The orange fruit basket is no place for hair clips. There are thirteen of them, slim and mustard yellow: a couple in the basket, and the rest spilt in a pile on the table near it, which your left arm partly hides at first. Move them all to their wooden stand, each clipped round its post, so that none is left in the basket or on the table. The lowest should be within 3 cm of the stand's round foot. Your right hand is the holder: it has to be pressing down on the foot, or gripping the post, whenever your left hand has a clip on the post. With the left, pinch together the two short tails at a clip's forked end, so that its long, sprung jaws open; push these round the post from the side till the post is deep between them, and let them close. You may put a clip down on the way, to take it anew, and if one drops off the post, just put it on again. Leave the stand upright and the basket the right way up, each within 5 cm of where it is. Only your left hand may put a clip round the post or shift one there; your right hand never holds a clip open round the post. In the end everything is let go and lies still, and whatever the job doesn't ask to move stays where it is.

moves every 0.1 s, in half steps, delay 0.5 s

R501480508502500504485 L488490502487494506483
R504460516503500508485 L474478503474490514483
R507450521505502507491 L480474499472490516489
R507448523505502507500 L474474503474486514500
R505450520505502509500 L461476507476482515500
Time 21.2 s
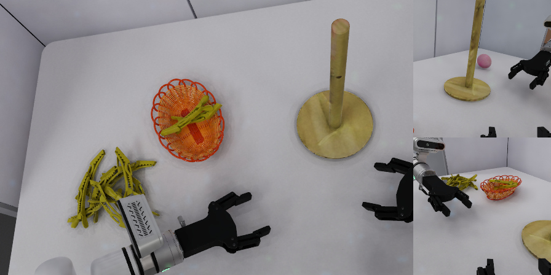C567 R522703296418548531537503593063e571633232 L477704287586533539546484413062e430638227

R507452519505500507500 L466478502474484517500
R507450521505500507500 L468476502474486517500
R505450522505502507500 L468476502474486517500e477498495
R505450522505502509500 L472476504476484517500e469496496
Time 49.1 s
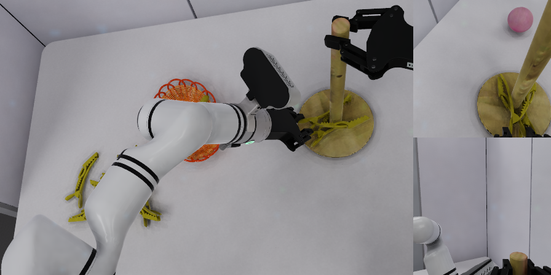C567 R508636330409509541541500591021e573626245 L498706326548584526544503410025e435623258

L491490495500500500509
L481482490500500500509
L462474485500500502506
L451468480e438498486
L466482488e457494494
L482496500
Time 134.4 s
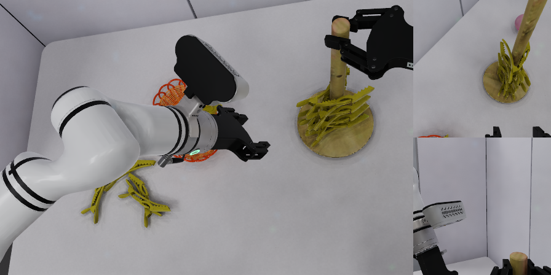C567 R508636330409509541541500591021e573626245 L477677312536589528559502419050e406609257

L437514478502492498500
L434518474502492498500
L434516476502490498500
L436516474502490498500
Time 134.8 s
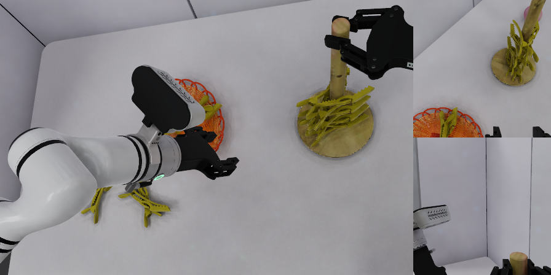C567 R508636330409509541541500591021e573626245 L464680307536588531563502422050e397612244

L436514476502492498500e487502433
L436516474502492498500e492502435
L438520472499490496500
L436520472499490496500
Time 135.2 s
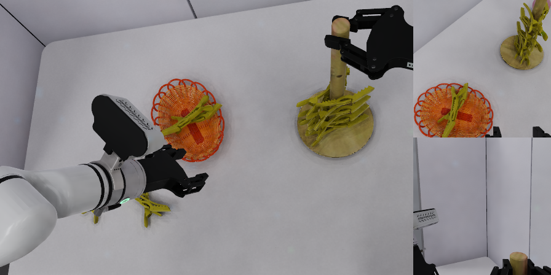C567 R508636330409509541541500591021e573626245 L451683302536587535567502426050e390612231

L434516476502490498500
L436516474502492498500
L434516476502492498500
L434516476501490496500
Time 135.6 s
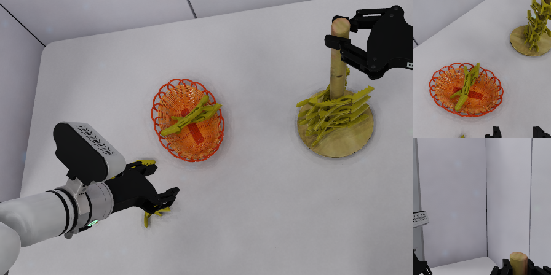C567 R508636330409509541541500591021e573626245 L439686297535586538570503429050e387611218

L436516474501490496500e509502459
L436516474501490496500e511506462
L442518473499490496500
L440518473499490496500
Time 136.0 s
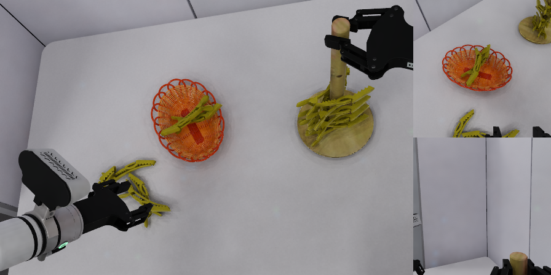C567 R508636330409509541541500591021e573626245 L426689292535584541574502432050e385609207

L438516476501492496500
L440516473501490494500
L442516475501490494500
L468510484501494496500
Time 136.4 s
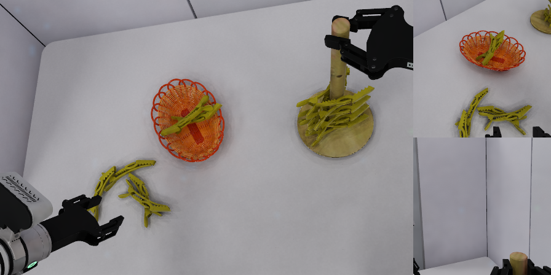C567 R508636330409509541541500591021e573626245 L412693287534583544577502436050e387608200

L472508487
L466508486502496498500
L462508487502492498500
L483504494
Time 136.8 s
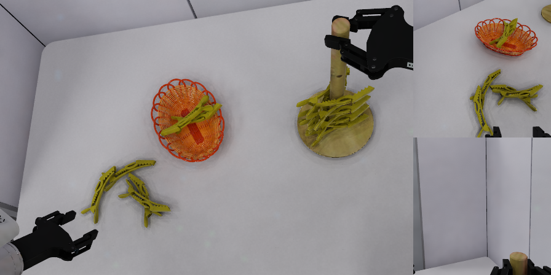C567 R508636330409509541541500591021e573626245 L399696282534582547580501441050e388609196

L485506494
L483504494
L481504494500496498500
L486502498
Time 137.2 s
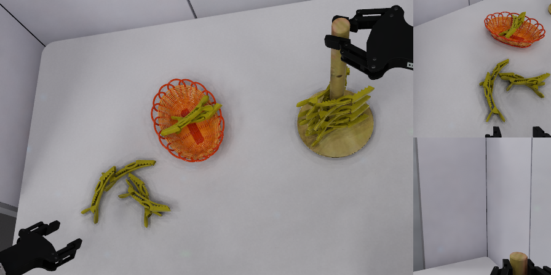C567 R508636330409509541541500591021e573626245 L392698279533581549582501443050e389610196

L488502498
L490502497
L490502497502498498500
L490502499
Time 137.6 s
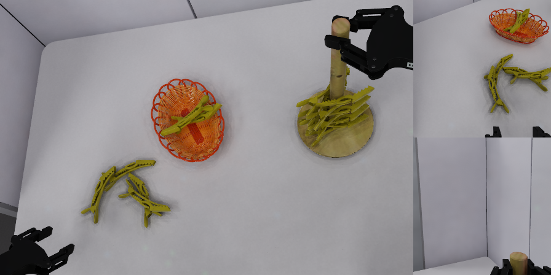C567 R508636330409509541541500591021e573626245 L388699277533580550583500445050e389610196

L492502499
L496500502
hold
hold
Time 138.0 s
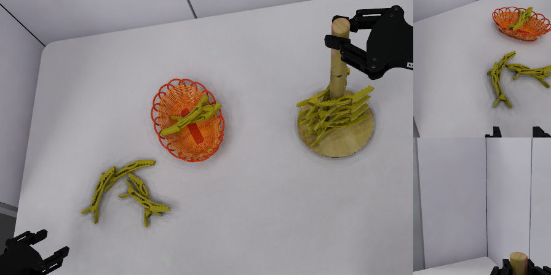C567 R508636330409509541541500591021e573626245 L385700276533580550584499445050e389611197

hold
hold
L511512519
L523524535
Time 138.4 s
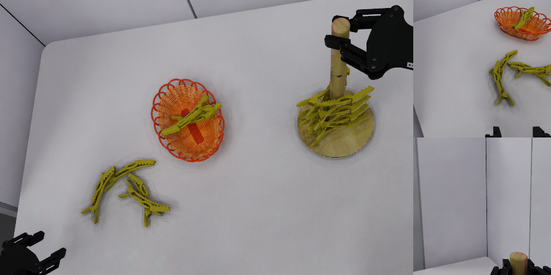C567 R508636330409509541541500591021e573626245 L384700275533580550584499446050e389611198

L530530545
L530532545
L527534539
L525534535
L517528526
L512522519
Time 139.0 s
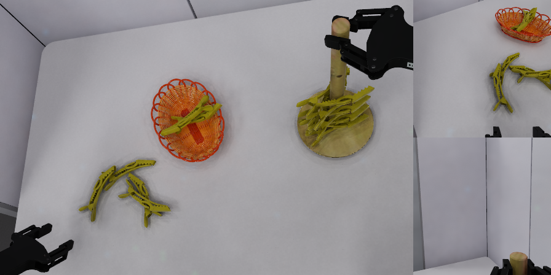C567 R508636330409509541541500591021e573626245 L387703280533579551584499446050e389613201

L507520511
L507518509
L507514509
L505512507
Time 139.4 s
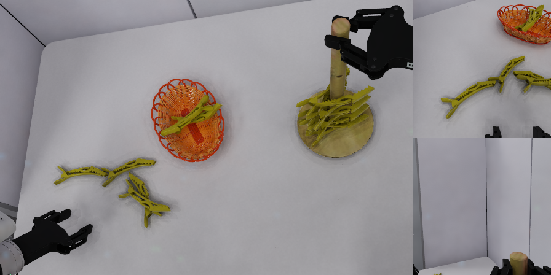C567 R508636330409509541541500591021e573626245 L392710288533579551584499446050e392618208

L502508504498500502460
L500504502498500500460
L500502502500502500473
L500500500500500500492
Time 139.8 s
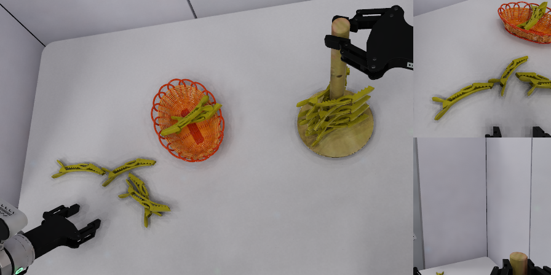C567 R508636330409509541541500591021e573626245 L394713290534579551584499446050e393620211

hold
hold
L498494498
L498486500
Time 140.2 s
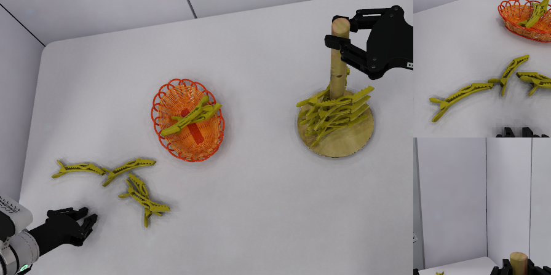C567 R508636330409509541541500591021e573626245 L394715291533580550584499446015e394620213

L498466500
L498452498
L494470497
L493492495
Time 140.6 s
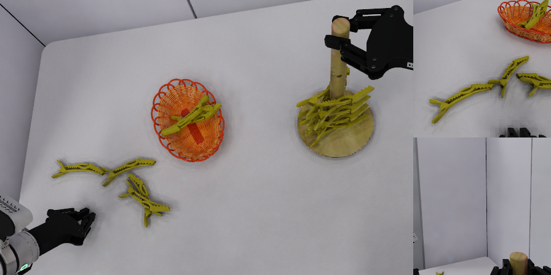C567 R508636330409509541541500591021e573626245 L395714291534580550584499446011e393620213

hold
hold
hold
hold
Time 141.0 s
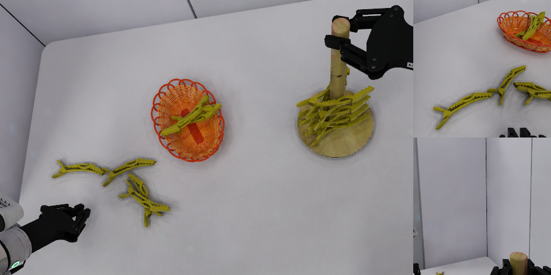C567 R508636330409509541541500591021e573626245 L395707292534579551584499446011e391617209

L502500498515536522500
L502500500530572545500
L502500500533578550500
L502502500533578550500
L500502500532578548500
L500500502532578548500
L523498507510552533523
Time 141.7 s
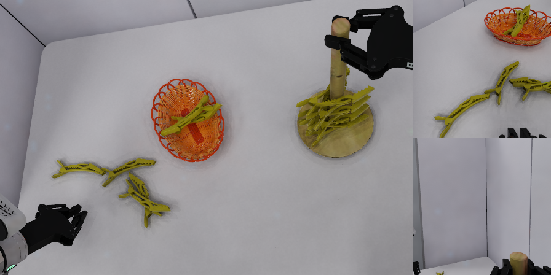C567 R508636330409509541541500591021e573626245 L394707291533580550571514431011e391617208

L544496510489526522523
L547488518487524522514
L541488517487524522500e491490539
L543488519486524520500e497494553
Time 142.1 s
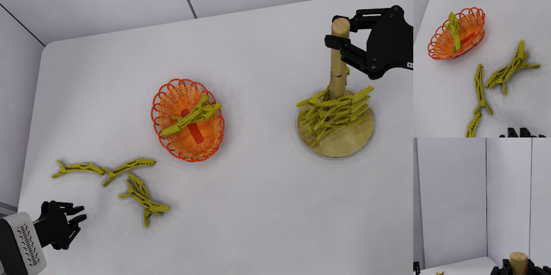C567 R508636330409509541541500591021e573626245 L394707291533580550506551414011e391617209

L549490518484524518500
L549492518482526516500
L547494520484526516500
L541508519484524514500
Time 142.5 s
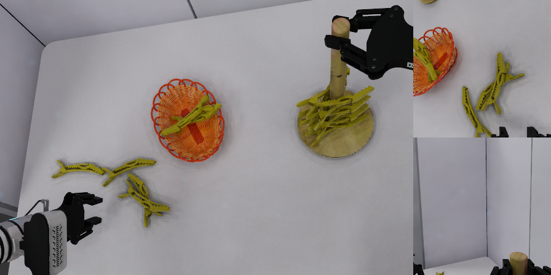C567 R508636330409509541541500591021e573626245 L403707292529588537478544413033e389615213

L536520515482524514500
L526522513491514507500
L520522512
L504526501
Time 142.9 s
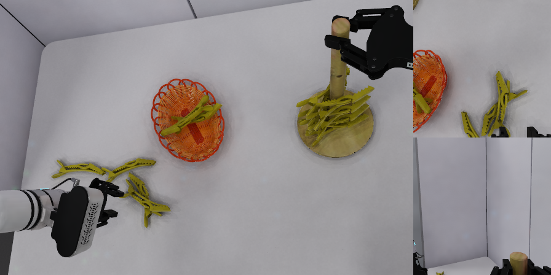C567 R508636330409509541541500591021e573626245 L412706294523595521459529413033e389613226

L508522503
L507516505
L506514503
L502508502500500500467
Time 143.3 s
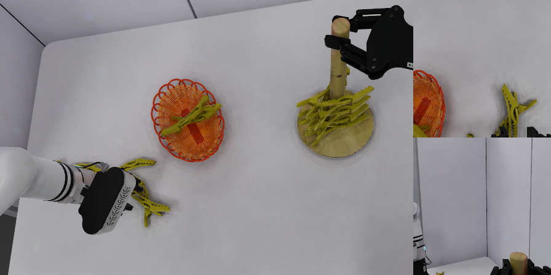C567 R508636330409509541541500591021e573626245 L418709297517598510447518417033e394613239

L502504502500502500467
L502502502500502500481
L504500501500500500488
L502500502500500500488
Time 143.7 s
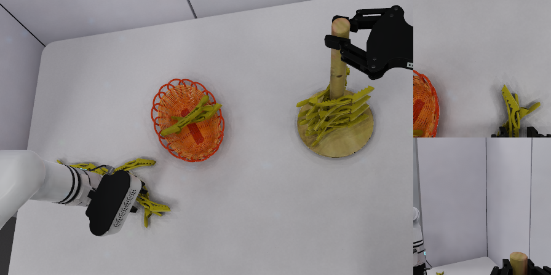C567 R508636330409509541541500591021e573626245 L419714297517598509447517417033e396615239

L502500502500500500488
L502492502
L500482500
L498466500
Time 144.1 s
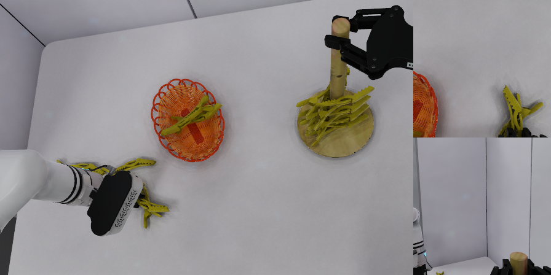C567 R508636330409509541541500591021e573626245 L419714297517598509446517418013e397616240

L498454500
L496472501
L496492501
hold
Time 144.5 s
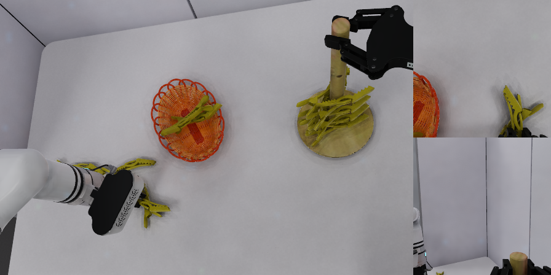C567 R508636330409509541541500591021e573626245 L420713297517598509446517418013e396615240

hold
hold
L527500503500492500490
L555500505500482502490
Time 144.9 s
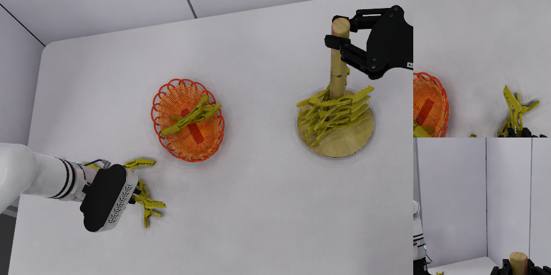C567 R508636330409509541541500591021e573626245 L420707297517598509446517418013e394613239

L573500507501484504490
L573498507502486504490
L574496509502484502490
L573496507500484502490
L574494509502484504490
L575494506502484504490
